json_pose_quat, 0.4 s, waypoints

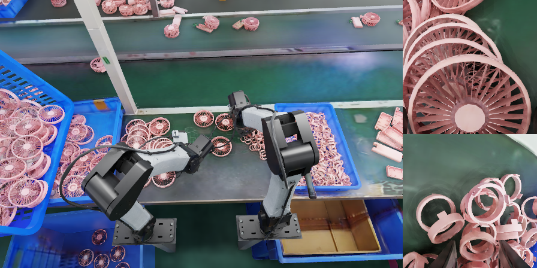R 390 -208 33, 39 -40 -83, 29 -80 53, 33. L 267 127 40, 55 45 -70, 23 -89 -40, 97. Camera -119 3 825, 52 0 -86, -3 -100 -2
{"right": {"position": [0.390, -0.208, 0.033], "rotation": [0.248, 0.936, 0.195, 0.158], "gripper": 0.033}, "left": {"position": [0.267, 0.127, 0.040], "rotation": [0.232, -0.922, -0.046, -0.307], "gripper": 0.097}}

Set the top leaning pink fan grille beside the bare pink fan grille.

{"right": {"position": [0.391, -0.208, 0.033], "rotation": [0.248, 0.935, 0.194, 0.163], "gripper": 0.020}, "left": {"position": [0.267, 0.126, 0.042], "rotation": [0.233, -0.921, -0.045, -0.309], "gripper": 0.080}}
